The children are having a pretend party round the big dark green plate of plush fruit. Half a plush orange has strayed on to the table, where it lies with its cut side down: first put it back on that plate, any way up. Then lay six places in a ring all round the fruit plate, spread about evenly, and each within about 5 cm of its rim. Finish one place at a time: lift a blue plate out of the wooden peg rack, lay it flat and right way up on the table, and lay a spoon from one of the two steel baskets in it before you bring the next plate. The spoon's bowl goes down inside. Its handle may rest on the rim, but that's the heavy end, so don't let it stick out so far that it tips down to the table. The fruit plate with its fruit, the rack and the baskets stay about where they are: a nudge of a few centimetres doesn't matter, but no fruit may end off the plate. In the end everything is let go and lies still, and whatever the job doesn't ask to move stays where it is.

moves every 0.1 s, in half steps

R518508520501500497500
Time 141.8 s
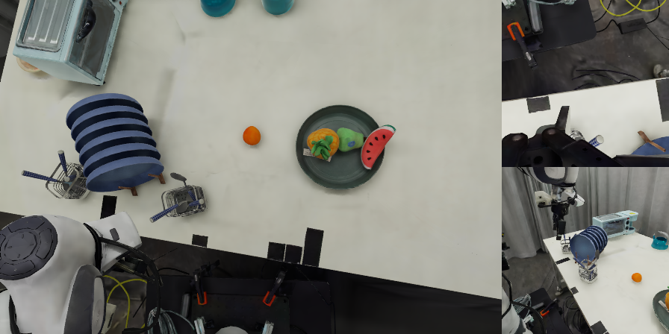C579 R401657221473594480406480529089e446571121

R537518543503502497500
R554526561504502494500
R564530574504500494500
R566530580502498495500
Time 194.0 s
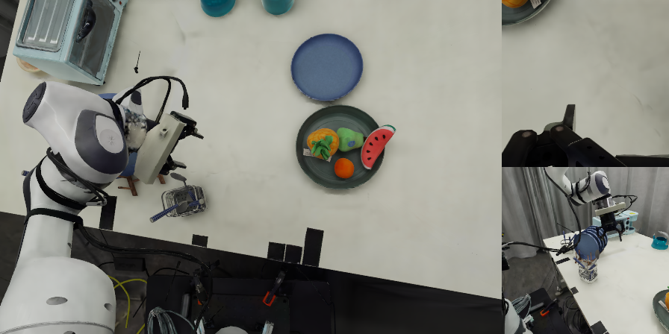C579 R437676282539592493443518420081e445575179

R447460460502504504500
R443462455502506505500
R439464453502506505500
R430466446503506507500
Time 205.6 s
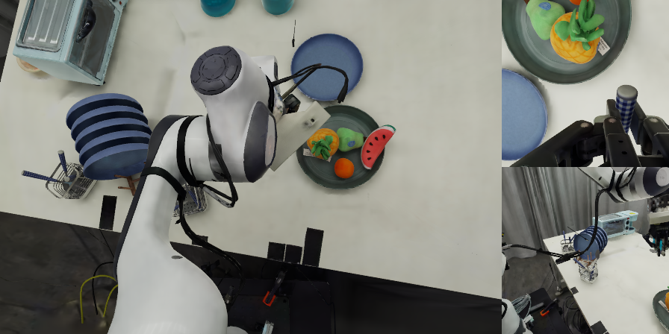C579 R493673294519598502424516436015e458576179

R536550571506528513490
R540554574507530515490
R541556578508532514490
R546560584509536516490
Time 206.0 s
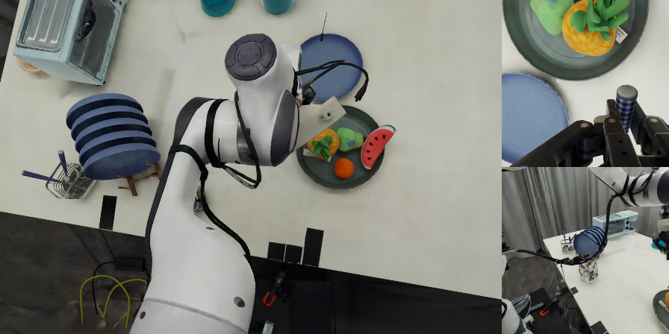C579 R500679302514599505416515447015e462581186

R537552569506528513490
R538556571506530513490
R542560575508532514490
R548564582509536516490
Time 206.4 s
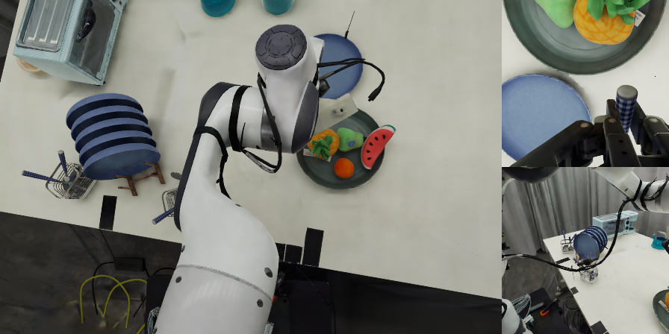C579 R506684309510599508410513459015e467587193

R554572586511538515490
R557576588512540517490
R554578587510540517490
R554580586510540517490
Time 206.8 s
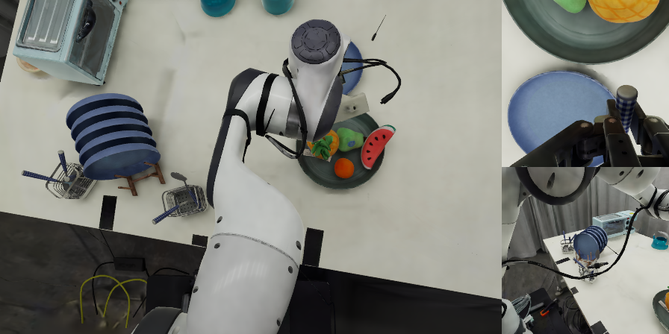C579 R514691319506599513403509476015e472596200

R554580586511538515490
R553580584511538515490
R546592574508534514490
R538602566508530512490
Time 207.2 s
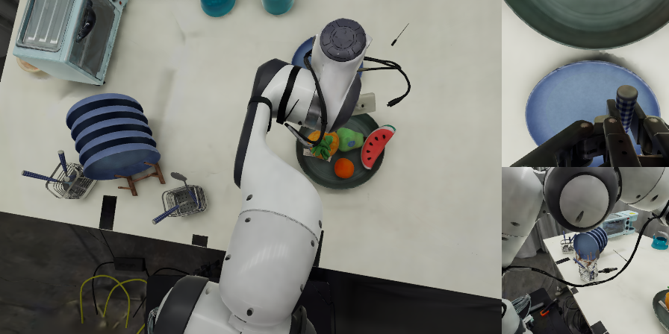C579 R521700327503598519400504492015e477606206

R529598555505524511490
R519596542503518507490
R512588532501512506490
R506578524500510504490
